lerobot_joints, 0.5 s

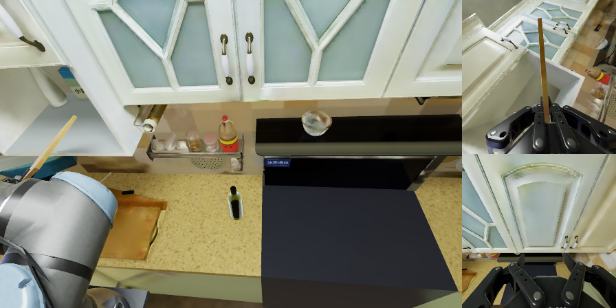R joints -117 -60 -128 -29 113 -17, 370 -528 1194, 84 1 -55, 1 -100 0, 87. L joints 3 -152 -95 -147 30 -89, 350 680 779, 88 -38 28, 3 -54 -84, 11. Camera -2 -1 1292, 64 14 -76, 9 -99 -11
{"right_j1.pos": -117.3, "right_j2.pos": -59.6, "right_j3.pos": -128.1, "right_j4.pos": -29.2, "right_j5.pos": 112.8, "right_j6.pos": -16.5, "right_grip.pos": 100, "left_j1.pos": 2.5, "left_j2.pos": -151.8, "left_j3.pos": -95.0, "left_j4.pos": -147.0, "left_j5.pos": 30.3, "left_j6.pos": -89.2, "left_grip.pos": 13}

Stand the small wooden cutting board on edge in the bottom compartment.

{"right_j1.pos": -117.3, "right_j2.pos": -59.6, "right_j3.pos": -128.1, "right_j4.pos": -29.2, "right_j5.pos": 112.8, "right_j6.pos": -16.5, "right_grip.pos": 100, "left_j1.pos": -1.8, "left_j2.pos": -155.1, "left_j3.pos": -92.4, "left_j4.pos": -156.4, "left_j5.pos": 28.1, "left_j6.pos": -80.5, "left_grip.pos": 0}
